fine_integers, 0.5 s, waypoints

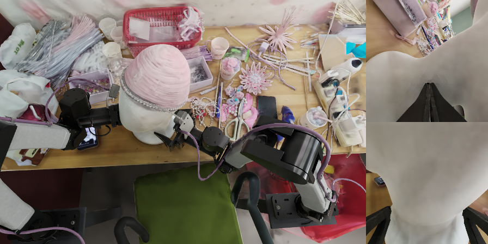R 287 24 73, 54 84 -8, 84 -55 -2, 90. L 326 115 88, 20 -95 -25, -46 -31 83, 0. Camera 48 -8 727, 34 -4 -94, -7 -100 2
28662,2444,7336,-17026,-8998,-15472,8960,32603,11490,8798,18281,-3050,5224,0

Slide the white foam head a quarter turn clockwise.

28487,4597,7719,-19091,-6839,-17504,8960,31707,10533,7867,17248,-4888,2562,0
